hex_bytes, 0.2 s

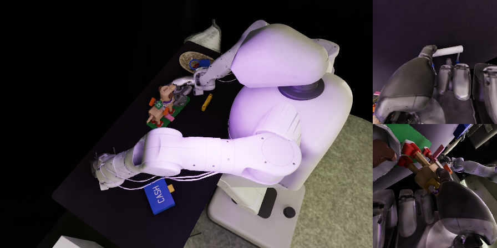R -79 955 708, -52 50 -69, 80 1 -60, 55, tips -54 -63 202, -53 -132 202, -25 -77 96, -5 -81 91, 14 -87 80. L -350 1016 349, -12 98 -14, -82 -2 57, 44, tips -46 69 199, -45 121 198, -22 72 103, -2 75 100, 16 82 87. Camera 1045, 0 86 51, 100 0 0

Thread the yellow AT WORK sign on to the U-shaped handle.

80080080080080080094A80080080080080080080080080080080080080080080080580586280380280E9F580B81A7FA800800800800800800800800800800800800
